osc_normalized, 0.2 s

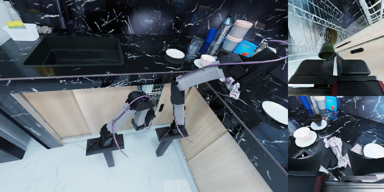R 27 -476 116, 55 -81 -21, -83 -56 0, 86. L 211 -147 -381, 84 -50 -21, -25 -70 67, 6. Camera -331 150 416, 65 -24 -72, -22 -97 11

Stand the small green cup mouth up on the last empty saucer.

[0.000, 0.000, 0.000, 0.000, 0.000, 0.000, -1.00, -0.058, 0.070, 0.141, -0.029, 0.014, -0.053, 1.00]
